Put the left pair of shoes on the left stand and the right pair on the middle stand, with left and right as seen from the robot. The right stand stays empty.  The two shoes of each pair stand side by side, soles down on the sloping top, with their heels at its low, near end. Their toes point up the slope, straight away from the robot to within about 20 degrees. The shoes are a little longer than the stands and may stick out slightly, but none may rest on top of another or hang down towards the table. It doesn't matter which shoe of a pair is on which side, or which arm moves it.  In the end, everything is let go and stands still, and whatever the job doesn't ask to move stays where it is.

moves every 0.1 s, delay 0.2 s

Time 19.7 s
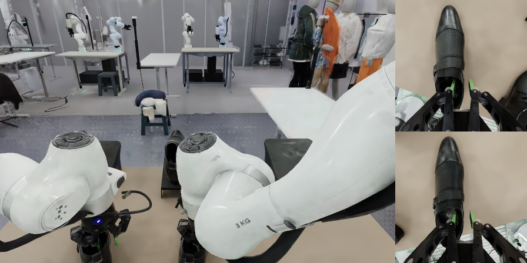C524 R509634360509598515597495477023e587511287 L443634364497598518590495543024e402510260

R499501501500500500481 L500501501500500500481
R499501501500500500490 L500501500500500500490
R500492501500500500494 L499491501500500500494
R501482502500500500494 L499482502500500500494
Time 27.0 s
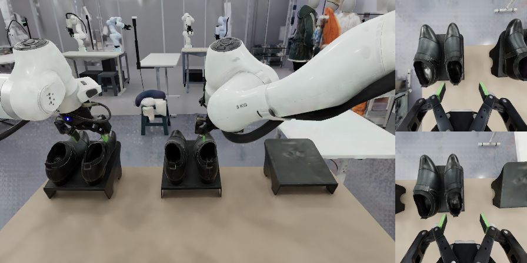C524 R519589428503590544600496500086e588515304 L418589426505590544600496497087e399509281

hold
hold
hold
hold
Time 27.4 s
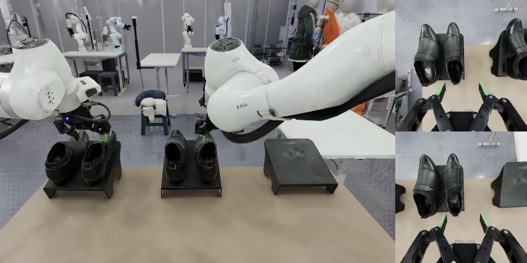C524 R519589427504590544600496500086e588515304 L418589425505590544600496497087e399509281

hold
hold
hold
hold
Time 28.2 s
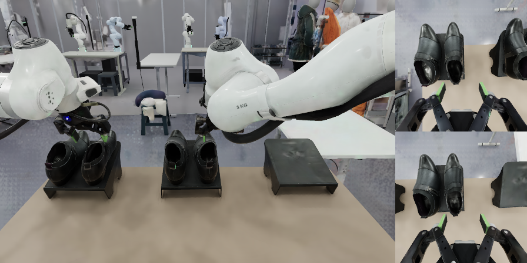C524 R519589427504590544600496500086e588515304 L418589425505590544600496497087e399509281

hold
hold
hold
hold
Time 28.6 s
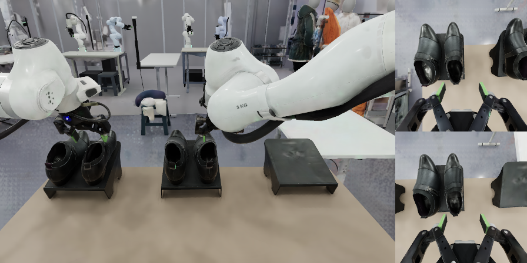C524 R519589427504590544600496500086e588515304 L418589425505590544600496497087e399509281

done
